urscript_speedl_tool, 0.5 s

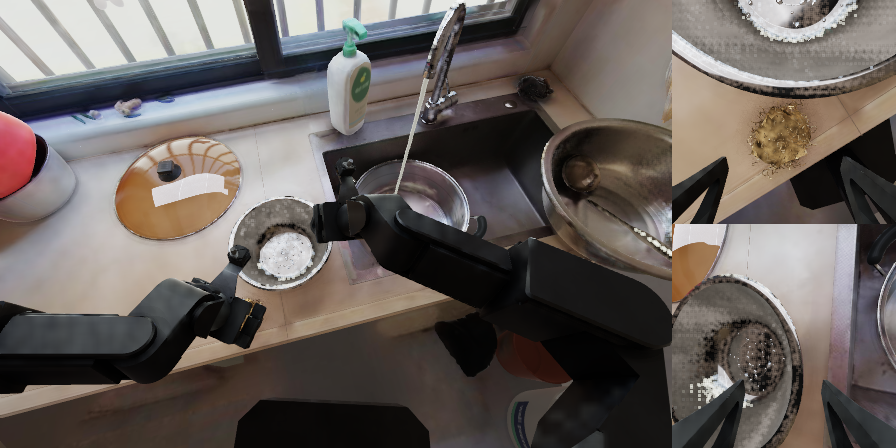R -28 517 276, -48 81 33, 87 40 29, 59. L -192 546 113, 7 98 16, 93 -1 -38, 87. Camera 811, -2 88 47, 100 2 0

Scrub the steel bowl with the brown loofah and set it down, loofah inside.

speedl(in_tool([0.000, 0.004, 0.056, 0.00, 0.00, -0.01]), a=5) # right
rq_move(102) # right
speedl(in_tool([-0.005, -0.001, 0.048, 0.00, 0.00, 0.00]), a=5) # left
rq_move(30) # left
